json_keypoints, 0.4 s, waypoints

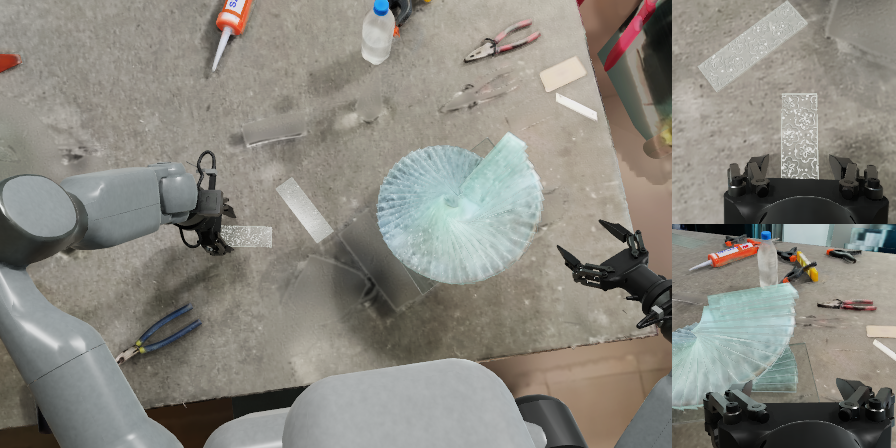R 297 -455 209, 74 31 -60, 38 -92 0, 89. L 432 165 28, -3 -25 -97, -99 17 -1, 68. Camera 114 -1 1313, 23 -3 -97, -14 -99 0
{"right": {"points": [208.5, -492.1, 281.0, 276.0, -404.9, 208.7, 317.9, -506.0, 208.7]}, "left": {"points": [435.5, 194.8, 143.9, 388.4, 172.3, 27.3, 474.7, 157.8, 28.1]}}

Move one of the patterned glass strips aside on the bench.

{"left": {"points": [435.3, 188.8, 128.1, 388.5, 166.0, 11.4, 475.0, 151.5, 12.5]}}
